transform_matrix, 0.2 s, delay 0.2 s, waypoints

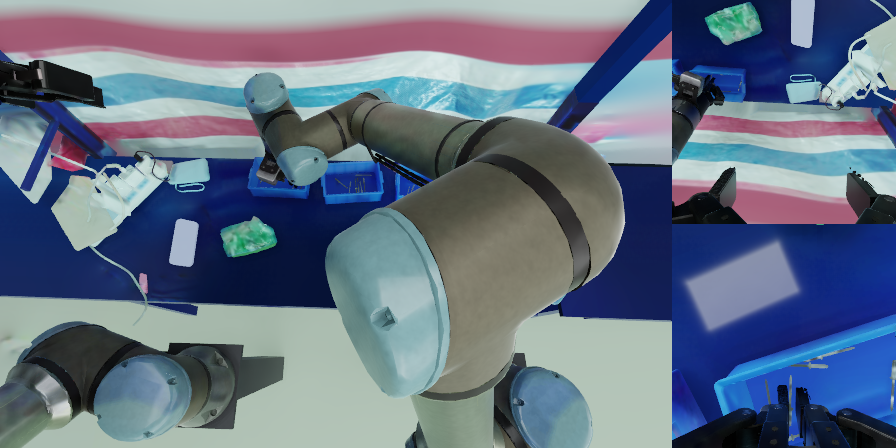R 478 134 17, 0 -1 -100, 36 93 -1, 9. L 369 364 433, 49 0 -87, -2 100 -2, 88. Camera 74 -5 768, 36 4 -93, 3 -100 -3
right matrix: -0.935 0.355 -0.004 0.478 0.355 0.935 -0.005 0.134 0.002 -0.006 -1.000 0.017; gripper: 0.009
left matrix: -0.872 -0.021 0.490 0.369 -0.026 1.000 -0.004 0.364 -0.489 -0.017 -0.872 0.433; gripper: 0.088

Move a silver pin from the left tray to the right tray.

right matrix: -0.937 0.349 -0.006 0.478 0.349 0.937 -0.004 0.134 0.004 -0.006 -1.000 0.015; gripper: 0.000
